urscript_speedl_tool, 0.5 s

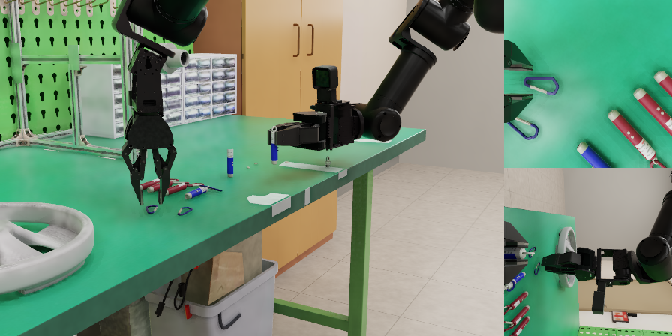R 48 199 1179, -68 1 -74, -74 0 68, 12. L -171 268 992, -1 100 1, 97 1 25, 26. Camera 297, 0 22 98, 100 0 0

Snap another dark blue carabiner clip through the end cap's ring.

speedl(in_tool([0.000, 0.000, 0.000, 0.00, 0.00, 0.00]), a=5) # right
rq_move(255) # right
speedl(in_tool([-0.002, 0.000, 0.014, 0.00, 0.00, 0.00]), a=5) # left
rq_move(191) # left
